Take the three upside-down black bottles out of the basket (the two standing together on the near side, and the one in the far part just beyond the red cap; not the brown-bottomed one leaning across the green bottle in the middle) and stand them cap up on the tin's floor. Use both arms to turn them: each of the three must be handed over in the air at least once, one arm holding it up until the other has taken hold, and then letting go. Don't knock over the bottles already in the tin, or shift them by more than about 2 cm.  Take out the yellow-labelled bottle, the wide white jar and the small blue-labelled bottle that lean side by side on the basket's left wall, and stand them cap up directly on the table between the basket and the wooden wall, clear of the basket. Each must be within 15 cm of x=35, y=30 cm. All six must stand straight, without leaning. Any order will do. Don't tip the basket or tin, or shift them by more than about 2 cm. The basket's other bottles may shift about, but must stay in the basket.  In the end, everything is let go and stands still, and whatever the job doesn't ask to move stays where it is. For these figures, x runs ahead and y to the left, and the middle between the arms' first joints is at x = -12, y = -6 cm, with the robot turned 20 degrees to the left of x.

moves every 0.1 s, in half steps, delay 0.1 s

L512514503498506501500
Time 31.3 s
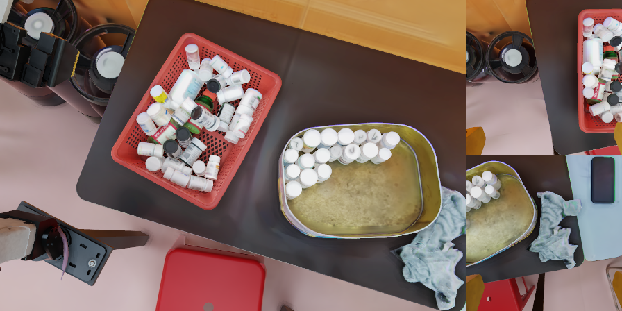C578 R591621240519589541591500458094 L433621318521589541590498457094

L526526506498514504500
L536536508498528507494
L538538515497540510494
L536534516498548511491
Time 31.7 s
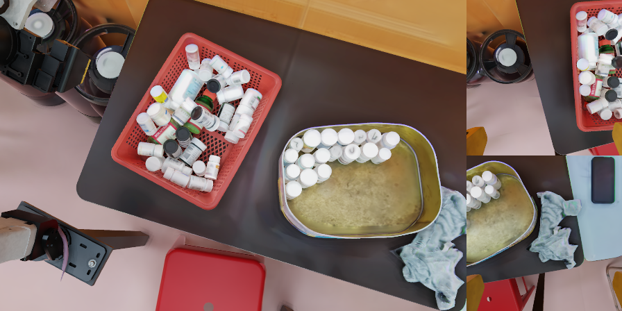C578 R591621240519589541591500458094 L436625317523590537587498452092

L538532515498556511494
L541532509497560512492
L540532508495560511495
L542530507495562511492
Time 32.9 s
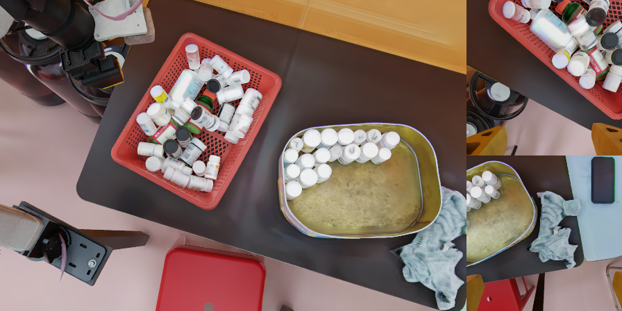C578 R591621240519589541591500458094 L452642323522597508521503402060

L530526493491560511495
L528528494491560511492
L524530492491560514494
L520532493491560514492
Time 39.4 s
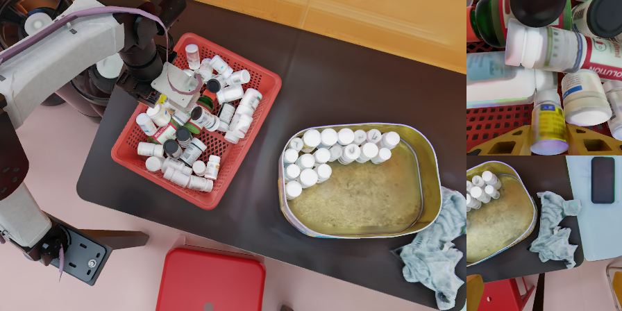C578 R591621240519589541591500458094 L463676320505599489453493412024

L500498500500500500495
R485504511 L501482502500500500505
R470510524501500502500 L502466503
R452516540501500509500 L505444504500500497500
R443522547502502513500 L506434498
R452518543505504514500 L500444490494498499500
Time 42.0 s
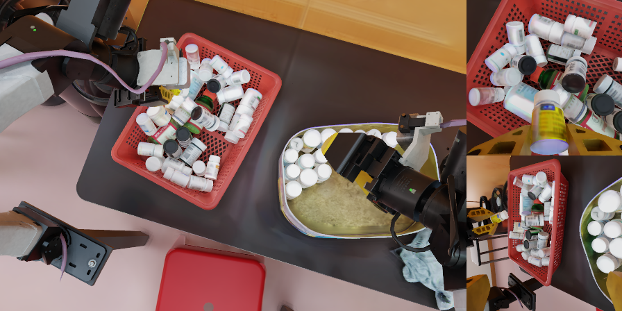C578 R537639283443563553562575478085 L472659317557582511503511401024

R432506559514492539500 L523468508509478461500
R429508559515492541500 L526466508509478461500
R427504563516492543500 L529464509511476460500
R432502559515492541500 L526464508510478463500
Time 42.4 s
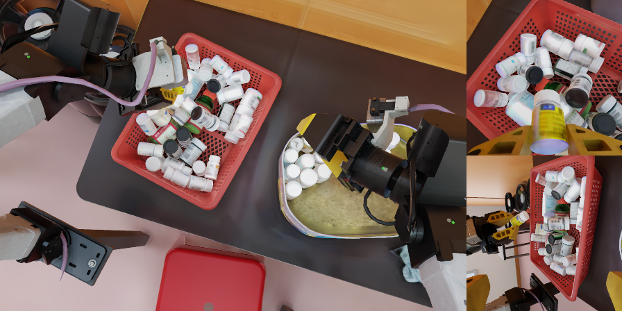C578 R527643291431549554547586482085 L473658317565574520517511402024

R429502559515492541494 L528462507511478460500
R429498559518492541494 L527458510512478459500
R434496556518492539500 L525462507512478462500
R431498555517492540500 L524458510515478462500
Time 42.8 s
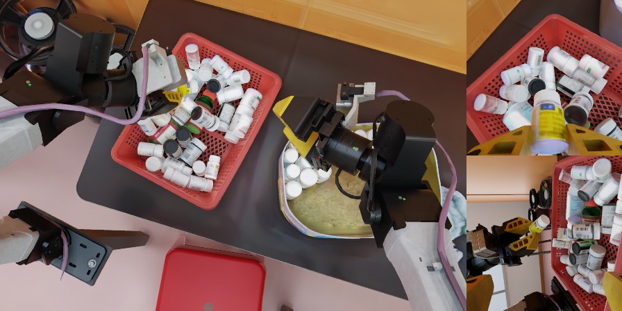C578 R517647300422533553531594487080 L476658316571564528530508405024

R431496555518492541500 L524456512515476462500
R434494553518492539500 L521458515516474464500
R430490553518492534500 L519458516516472464500
R430476553518494529500 L516456515516472461500
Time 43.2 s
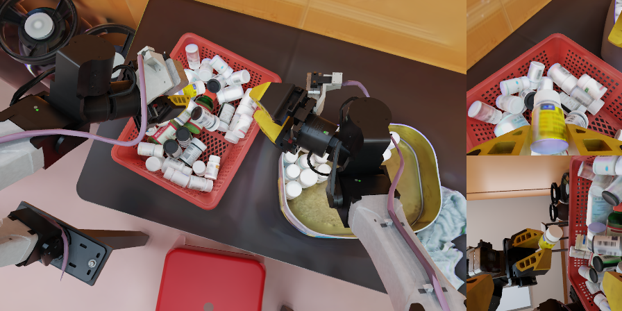C578 R506653308416518551514598489080 L479657315576554536540504409024

R433464554520496525500 L515454517517472463500
R441464545519500519500 L516450515516474464500
R454474539514502512500 L519446516518476467500
R465484533510504507500 L517446513518478470500
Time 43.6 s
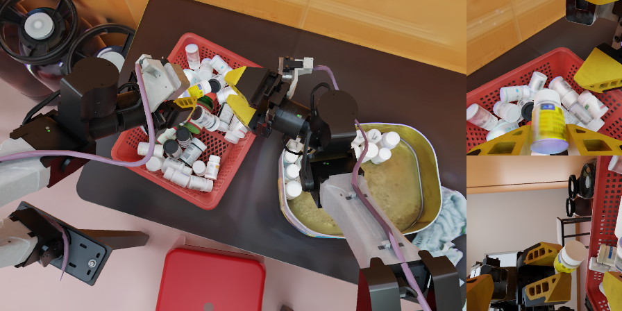C578 R496651314412506548503600494080 L482657314577545545550501414024

R471490528508504504500 L511450512516480474500
R479496523505504504500 L507456512514484478500
R481500521504504502500 L501460514513488481500
R483502520 L498466511512492486500
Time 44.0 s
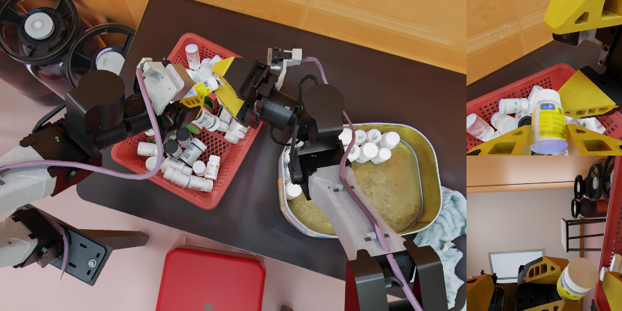C578 R491650317412503548501600497080 L485654314577538551556498417024

R481502519 L496472508512494489500
R480504517 L496476505510494490500
R479506518 L496476505510496490500
R483508517 L498476504510496490500
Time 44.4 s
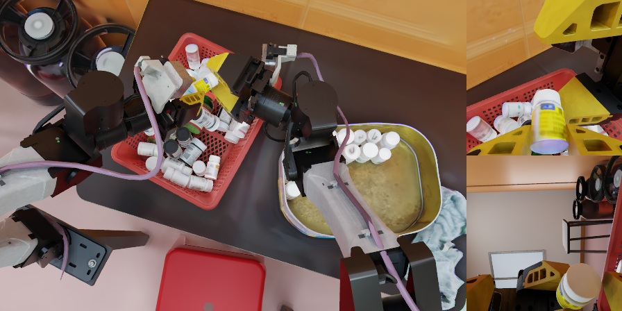C578 R489649319413502548501600498080 L485654315577536553557498418024

R488510514 L498476504509498491500
R494512512 L499478506508498494500
R495512511 L500486503505500496500
R497512510 L500496503
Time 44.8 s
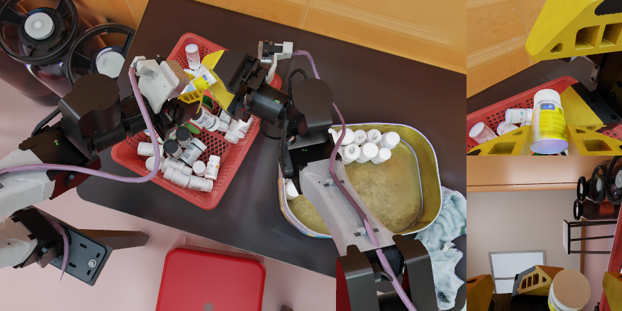C578 R487649320413501549501600499080 L485651315577532555558499419024

R498510507
R497506502
L500504497
L500504497
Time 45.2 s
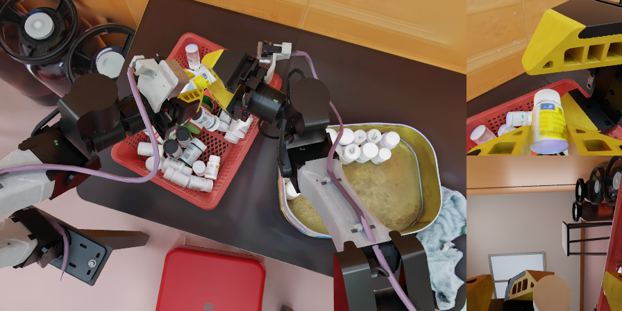C578 R487650321413502550501600498080 L485650316578531555558499419024

hold
hold
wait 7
R500502497501500502478
R504504495501500502478
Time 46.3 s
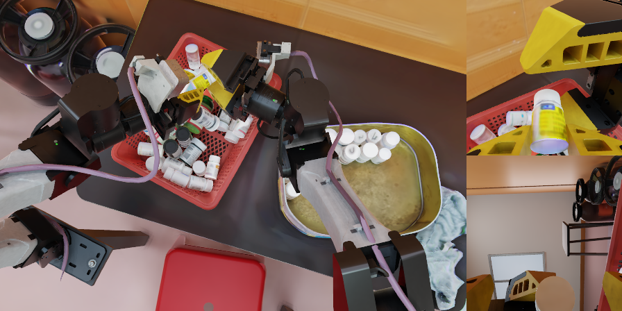C578 R487650321413502550501600498075 L485650316577531555558499419024

R504504495501500502460
R504506495500500500460
R504508495500500500475
R502502493500500500494 L500506500
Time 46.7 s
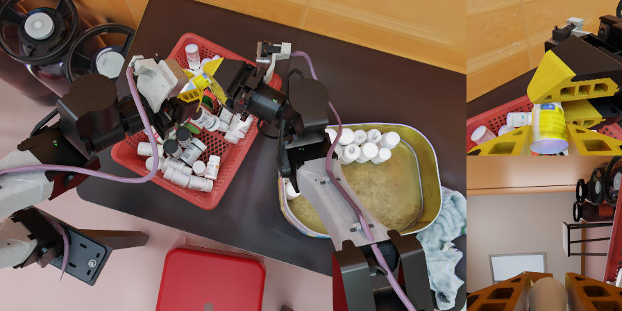C578 R487651321414502550500600498024 L485650316578530555558500419024

R501502492 L500506500
R501502492 L500506500
R501502492 L500506500
R501500494502498499507 L501504502500500500517
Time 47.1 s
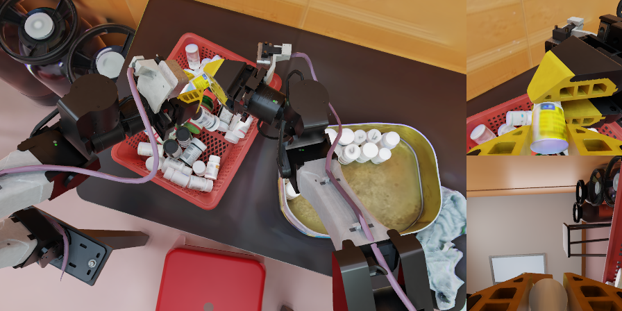C578 R487651321414502551500600497022 L485650315578531555558499419024

R500498497 L500500503500500500517
R500494497 L500500503502498499511
R502494499
R502494499
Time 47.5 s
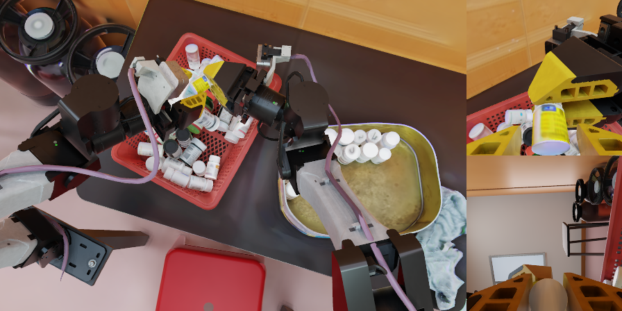C578 R487652321413502550500600497022 L485651315578532555558499418040

R500494500 L502496503
R513494511 L490492493
R528496522 L475492483502502499500
R541504539509500489500 L464494477499512508500
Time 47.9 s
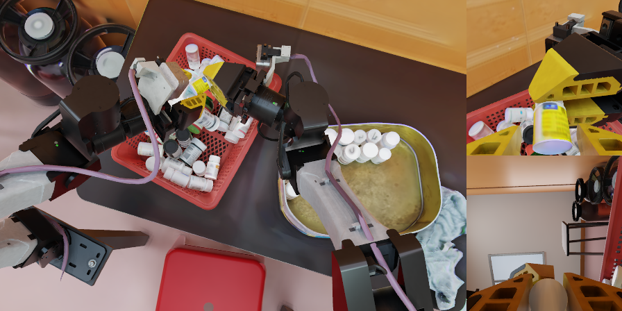C578 R487652320413502549501600498022 L484652315577532555558499419040

R555510559515502477500 L456492477497524517500
R556526563521504465500 L464502477494536526500
R547548555519504459500 L475506476491544531500
R537562545517502453500 L483504473492550533500
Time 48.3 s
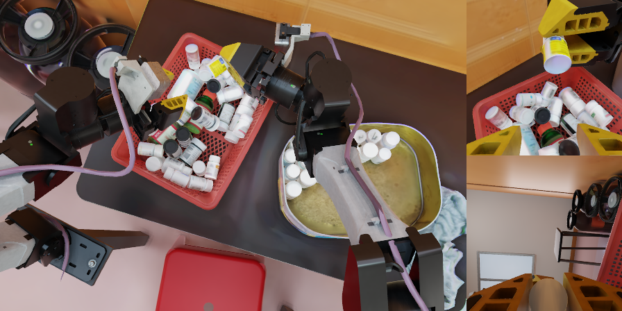C578 R496648328415504552511599510022 L476651315577538550553503416040

R533566542516502451500 L482508471489552533500
R535562544518504450500 L479518468488554534500
R539560546521504450500 L476520468486554535500
R547560550521506450500 L475518466485554533500
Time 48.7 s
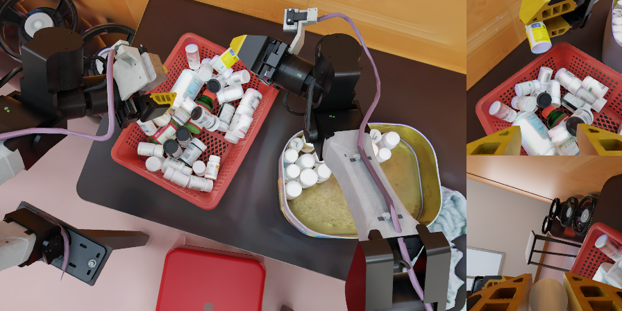C578 R500651334417515553532592524022 L472651316578552534535509407040

R549562551521508450500 L474514464485552533500
R550564548520508449500 L471512464484552532500
R549562546520508449500 L470512462484550532500
R547560547521506447500 L467510462482550530500
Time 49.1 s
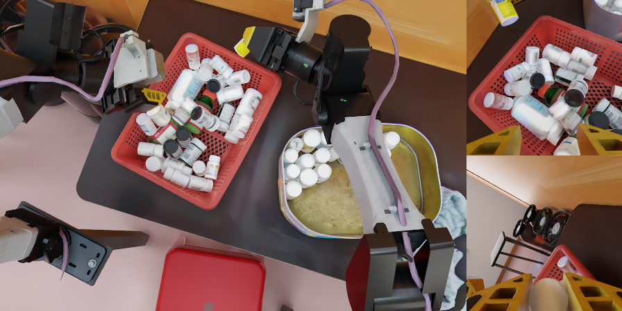C578 R507654342423525559553577536022 L469653317573567516512510401040

R548558549522506449500 L466508460482548530500
R550558548522508449500 L463508460482548530496
R551560547521508450500 L460508462482546533500
R550562545520508449500 L458510463482544536500
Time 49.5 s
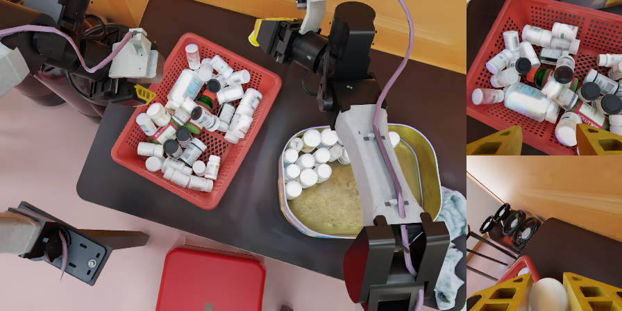C578 R512658349432532565569556545022 L465654317564577498489507401038

R550560545521508450500 L456512463482544536500
R548564542521508450500 L456512463482544536500
R548568542522508449500 L456514460480544537500
R547578540522508449500 L458514459480542537500
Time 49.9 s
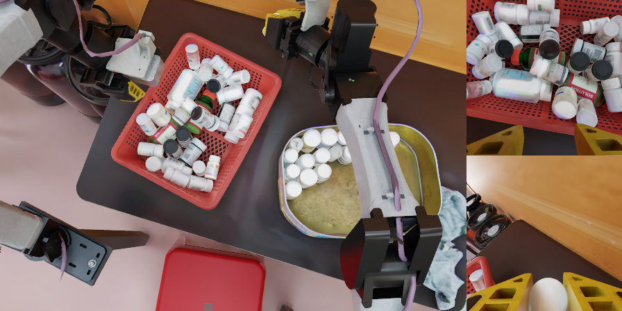C578 R518662355441537572581531550022 L461657318548586486468502405037

R544584537523508451500 L461516457478542538500
R534566527517508465500 L470506455481532529500
R525560521512506476500 L475510456480526524500
R519558516509506486500 L478512456483520520500
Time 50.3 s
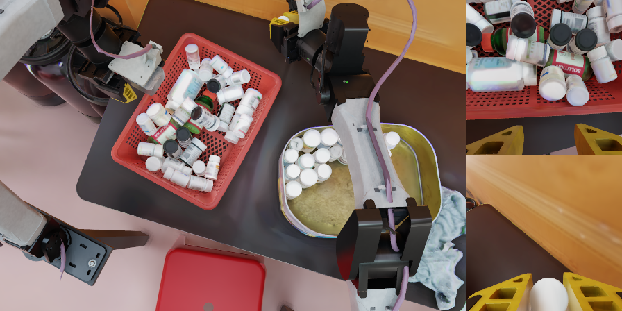C578 R523671359451541577586508551022 L457661317531592476452494412037

R515566511505504489500 L483514460483518520500
R513576508500504493500 L486514463483516517500
R512574506498504497500 L487514462482510513500
R509562506 L489512461483506510500
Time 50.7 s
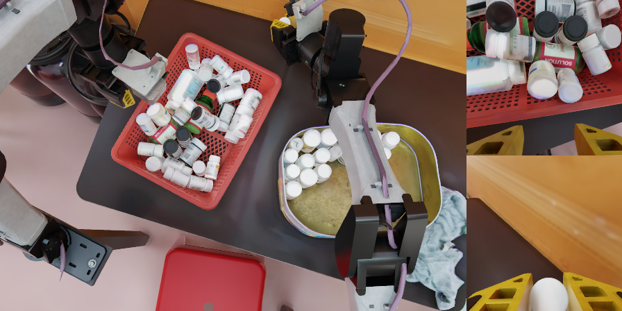C578 R524675360453540579586501551022 L456664316523594473446489417037

R508554504 L491512460483504507500
R508548504 L493514460485502506500
R510550503 L496512464486502505500
R508554501496504501500 L498510467486500505500
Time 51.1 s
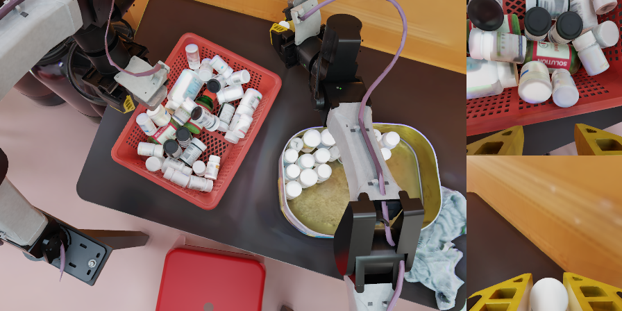C578 R524678360454539579586500551022 L456667314520594471444487418037

R508554501494504499500 L498502470488500504500
R508550501494504499500 L496498471487500502500
R508544501494504499500 L493494470487498502500
R508540501496504501500 L493492470485498503500
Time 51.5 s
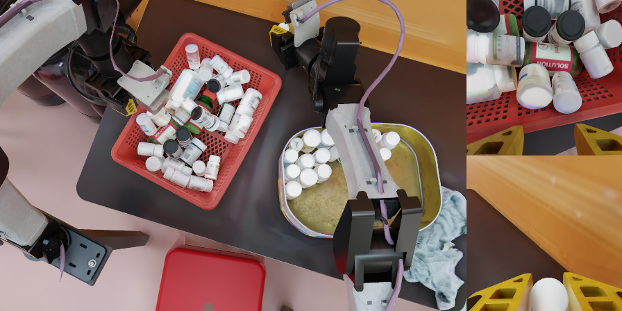C578 R524680360454539579586499551022 L456669314520594471444487418037

R508538501496504501500 L493492470485498503500
R508538501494504502500 L493492470485498503500
R507536500494504502500 L493490470485498503500
R506526498494504502500 L494492472488498504500
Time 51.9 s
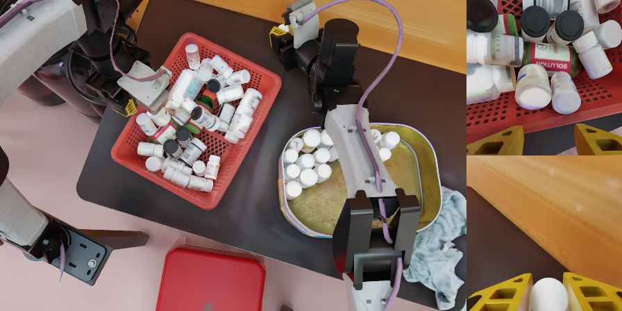C578 R524683361454540580587499550022 L456669313519594471444486419037

R504508499 L496492478490498503500
R501494502 L499494486493498500500
R501492502 L501496492
R501492502 L502498496
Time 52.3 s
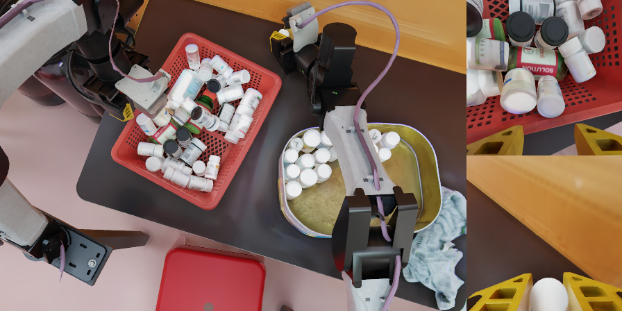C578 R525686360455541579587501549022 L455668310518592466444481419037

R501492502
R498492501
R498494501
R498494501
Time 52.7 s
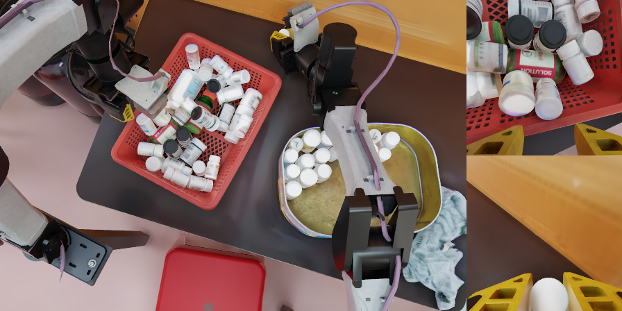C578 R525685360455541579587501549022 L455668310518592465445480419037

R498494501
R498494501
R498494501
R498494501 L501498504
R498494501 L501498504
R498494501 L501498504
R498494501 L502498503
R498494501
R498494501
R498496501
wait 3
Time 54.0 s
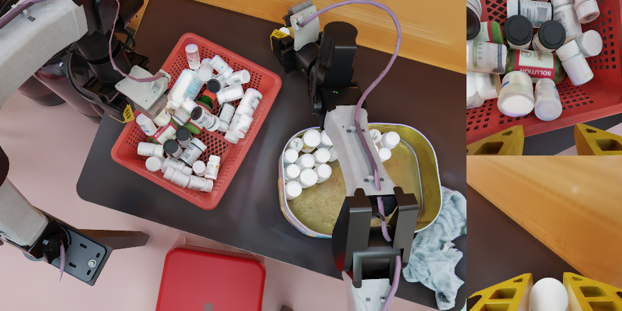C578 R525685361455541580587501549022 L455668310518592465445480419037

hold
R500504497 L502504499506502501500
R500506497 L502510493511502502500
R500508497 L503518488512502503500
R499510498 L499524486514500505500
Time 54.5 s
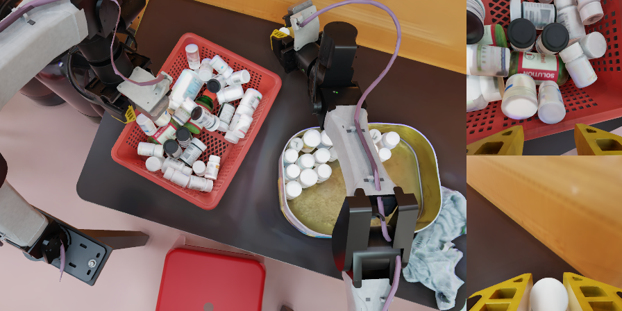C578 R525685361455541580587501549022 L456669309519593468444483419037

R499510498 L496522495509500506500
R500510497 L494524502508498507500
R502512499 L494524505505498506500
R502512499 L493524500502500506500
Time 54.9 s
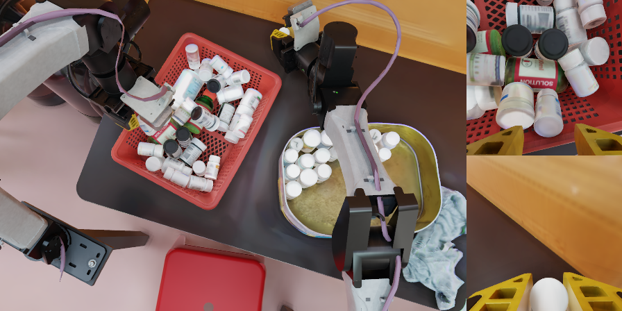C578 R525685361455541580587501549022 L457671307519594471443486419037

R500514497 L493522500
R499514498 L493522500
R499516498 L493524498
R499516498 L492524496500500507500
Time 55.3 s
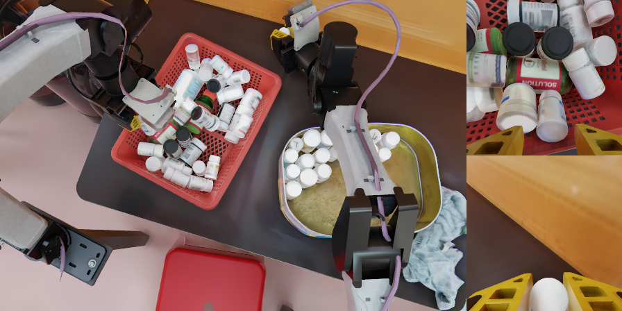C578 R525685361455541580587501549022 L458672307519594472444487418037

R502516499 L493520498500500507500
R502516499 L492518499
R499516498 L490516500
R499516498 L489516498
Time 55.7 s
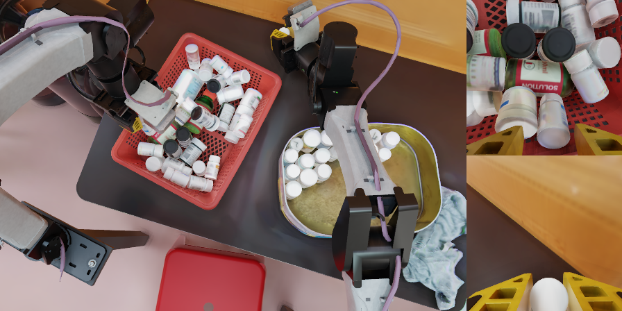C578 R525685361455541580587501549022 L458673307519594473443488418037

R499516498 L488514497499500506500
R502514499 L488514497499500506500
R500512497 L489510498
R500508497 L494506502
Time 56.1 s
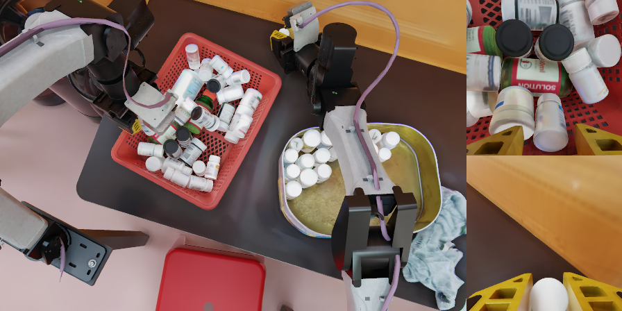C578 R525686361455541580587501549022 L457675307517595472444487419037

R500506497 L497504502
R500506497
R500508497
R500506497
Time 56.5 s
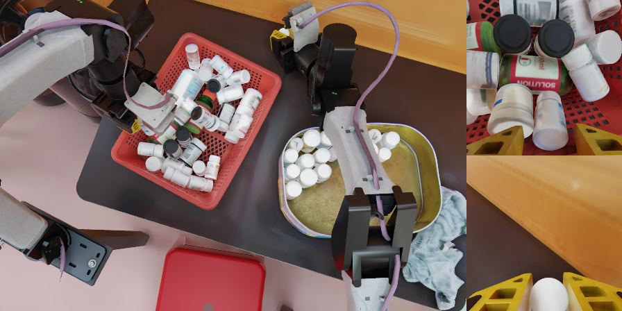C578 R525686361455540580587500549022 L457675307517595473443487419037

R500506497
R500506497
R500506497
R499506496
R500506497
R500506497
R500506497
R500506497
R500506497
R500506497
R500506497
R500506497
R500506497
R499506498
R500506497
R499506498
R500506497497500500519 L500500500500500500481
R500504497497500500519 L500500500500500500481
R500500500500500500511 L500500500500500500491
R500478510510500500500 L500500500500500500495
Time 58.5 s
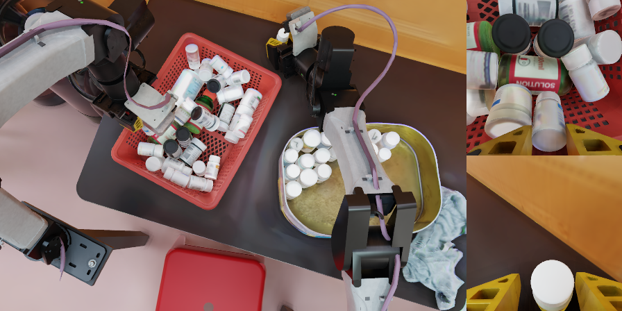C578 R525690359455545577587503549040 L457675307516595473444486419023

R498468514513500501500 L502498499500500500495
R498468514514500499500 L500500500500500500495
R500454510513500501500 L499482498500500500506
R502440506512500499500 L498464497
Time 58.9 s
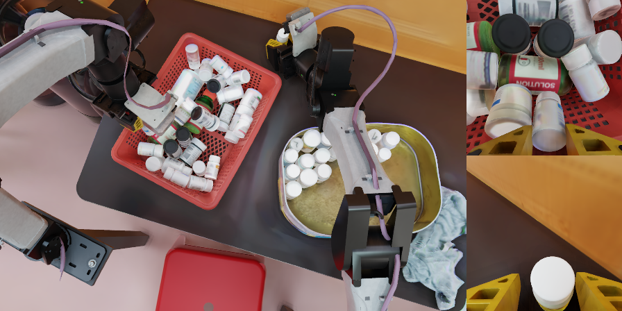C578 R525690359455544578587503549040 L457675307516595473444486419023

R506414498507500502500 L501434494499498498500
R509384491505502504500 L505404494499496496500
R508356484495506514500 L515404494495484484500
R506360488498504514500 L511428487494484485500
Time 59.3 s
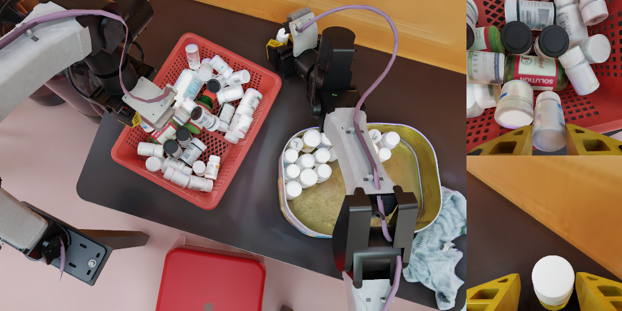C578 R525688358456545577588504548040 L458669308517595472444486418023

R505358484490508524500 L513442483490476475500
R500384473481510531508 L520448490488470469500
R495398462471512538508 L530446493487464462500
R489400454468514541507 L535448494487462458500
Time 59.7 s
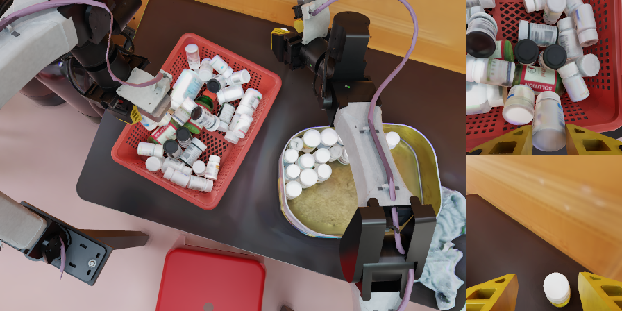C578 R526675356455546576589516543046 L459663307528591470452486413023

R483400446469514542500 L541452495487462455500
R481412440467514544505 L546454501489460454500
R476420436466514545500 L549454506490460453500
R476428436465514543505 L551454510490458453500
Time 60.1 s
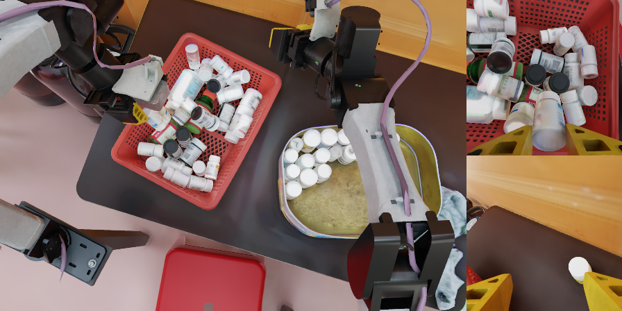C578 R525668350452550572587538532053 L463660305548582469467484407023

R474432434465514543500 L551454512492458451500
R472432434467514544505 L551456515492458451500
R468430432467514544500 L550454518493458450500
R466428433469512545505 L553452521493458450500
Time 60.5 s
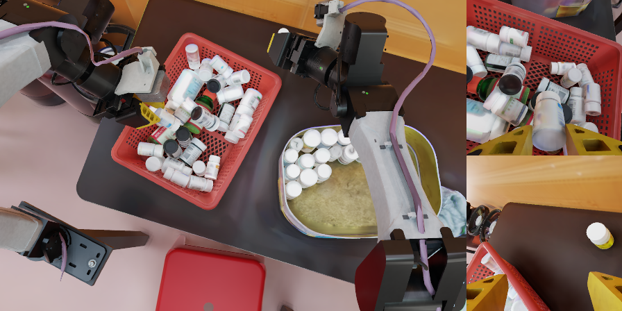C578 R523665341448554566580559515059 L468659304567570475484480403023

R463426433469512545500 L553450526495460449500
R462428431469512545506 L553448528497460448500
R462430431467512544500 L554446530497460448500
R462430431467512544505 L552442531498460447500
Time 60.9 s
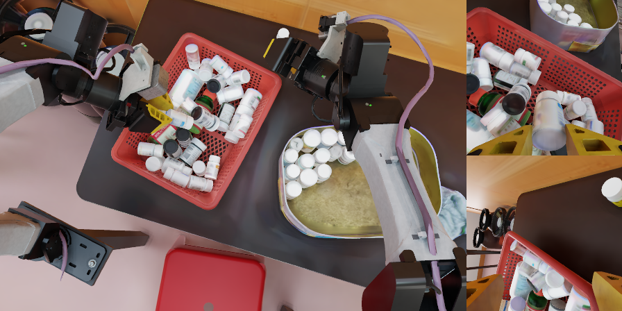C578 R520662333442554561566575497066 L473660304582556486503473404023

R463430433469512542500 L556436533500462446500
R465432432467512544505 L556430536503462446500
R465432432467512544500 L553424538504462445500
R463432433470512544505 L551420540506460446500
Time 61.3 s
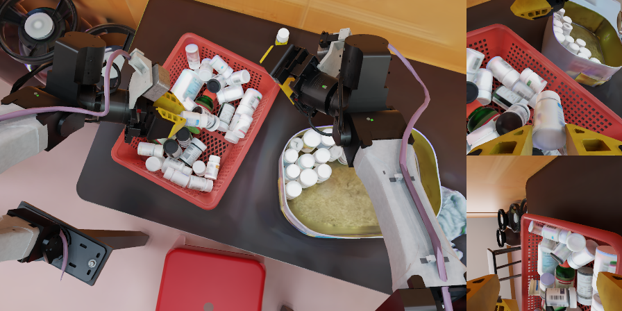C578 R516658324437553556550584477072 L479661304592540500517461409023

R462432434470514544500 L548416542508456447500
R451432437473512544500 L546412543510454446500
R445432441476512542500 L540416545508454447500
R453436455486508532500 L528420542510462456500
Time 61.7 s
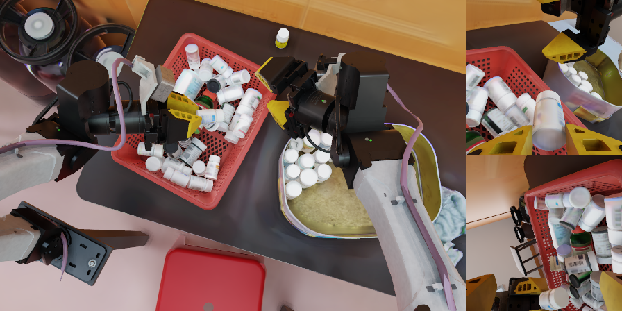C578 R512656316432551552533585459075 L485660305595527512524453415023

R455448479494506522500 L525418541513466461500
R459456498501504514500 L526418536517472465500
R461464504503502510500 L527430530515476469500
R465472506503502508500 L522440524513480473500
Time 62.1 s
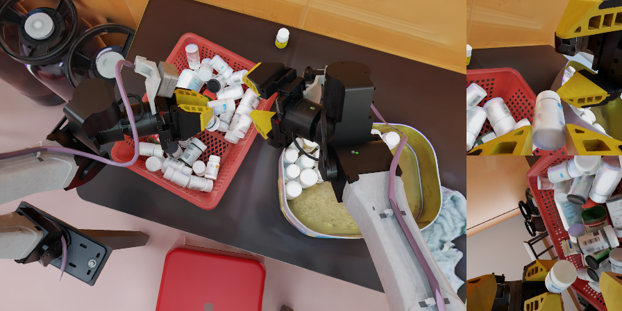C578 R505654311428547550521584450075 L490657308595516526530447421023

R476476508505502504500 L512442523515482477500
R482482513505502504500 L505442521516486478500
R485486516506502501500 L501444519517490483500
R483490517 L501448514515492484500
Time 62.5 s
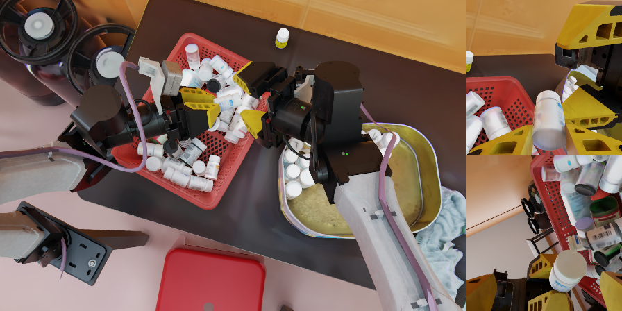C578 R501653311427546550519584450075 L493656309594512531532445423023

R480488517 L501452512515494487500
R479486515506500501500 L503452510515494487500
R483482515507500502500 L503456508515496487500
R488480511506502501500 L502460506513496488500
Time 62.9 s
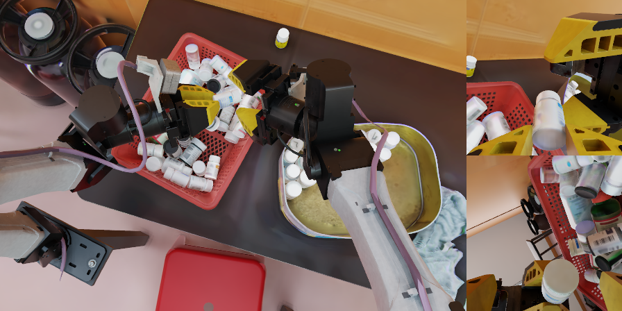C578 R499655313427546550519584449075 L492655310594510533533446423023

R491480509506502501500 L502468503510498490500
R493478508506502501500 L502478503506500495500
R492478506507500500500 L501488502
R492478506507500500500 L501492502
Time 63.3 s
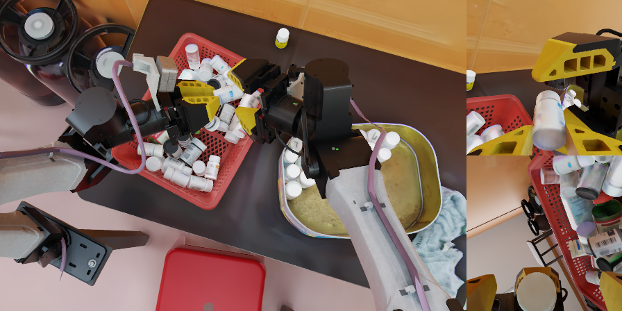C578 R499655313427546550518584449075 L493651311594504535532448421023

R492480506506500501500 L500494500
R495484504 L500496500
R500490503
R502496499
